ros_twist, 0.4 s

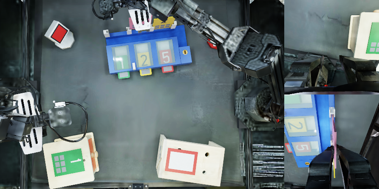R 283 -12 152, 0 -1 -100, 99 13 0, 3. L -46 283 205, -1 0 -100, -98 -20 0, 29. Camera -1 1 853, 5 -2 -100, 0 -100 2

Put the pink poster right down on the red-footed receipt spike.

right_twist: {linear: {x: 0.001, y: -0.001, z: 0.022}, angular: {x: 0.00, y: 0.00, z: 0.00}}
right_gripper: {position: 0.000}
left_twist: {linear: {x: 0.000, y: 0.000, z: 0.000}, angular: {x: 0.00, y: 0.00, z: 0.00}}
left_gripper: {position: 0.030}
